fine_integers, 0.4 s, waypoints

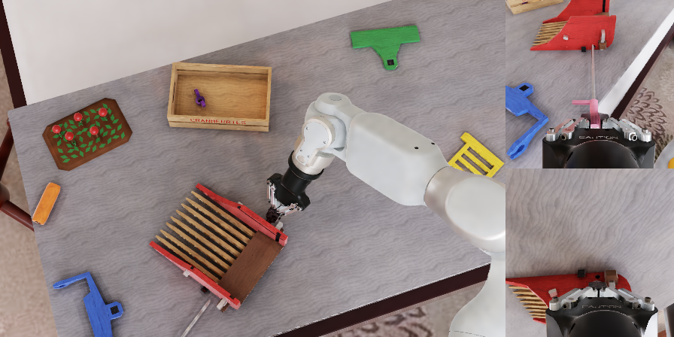R 488 -100 118, -31 46 -83, -83 -55 0, 0. L 240 205 120, 46 -53 -72, -77 -63 -3, 14. Camera 164 15 1458, 32 -8 -95, -25 -97 0
48821,-9966,11816,-24427,13082,7439,0,24014,20524,11977,23993,-11504,9922,1355

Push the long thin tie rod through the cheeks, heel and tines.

48822,-10006,11864,-24326,13146,7276,0,23800,20226,10423,23977,-11528,9900,0
